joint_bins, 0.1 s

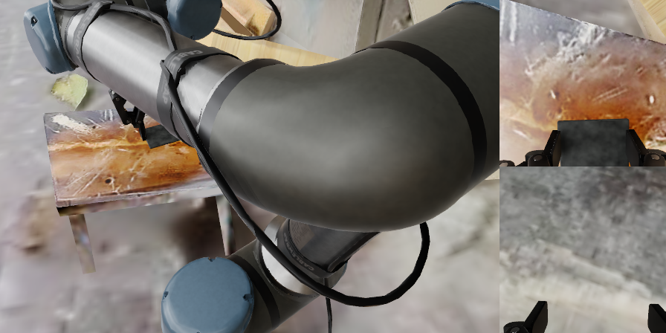R joints -74 -55 -111 -78 82 14, 380 -374 417, 48 -3 -88, -1 -100 2, 88. L joints 8 -68 -122 -81 91 14, 84 641 223, 0 0 -100, 99 -12 0, 59. Camera -127 -19 770, 37 63 -68, 86 -51 0

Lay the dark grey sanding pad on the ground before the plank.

128 128 128 128 128 128 255 127 132 128 124 128 128 165
